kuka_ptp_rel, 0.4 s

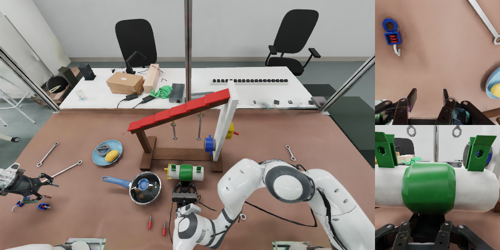R joints 29 68 53 -111 -129 74 143, 358 15 39, 96 -3 -30, -3 -100 0, 41. L joints 11 -4 36 -151 -22 126 -13, 279 716 117, 2 -45 -89, 97 -22 13, 49. Camera 69 1 930, 63 0 -78, 0 -100 0

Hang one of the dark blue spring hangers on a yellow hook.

R: PTP_REL {A1 0.00, A2 0.04, A3 0.01, A4 0.00, A5 0.00, A6 -0.12, A7 0.03}
R: GRIP(1.2)
L: PTP_REL {A1 1.48, A2 3.82, A3 1.40, A4 1.41, A5 1.52, A6 4.55, A7 1.07}
L: GRIP(49.4)
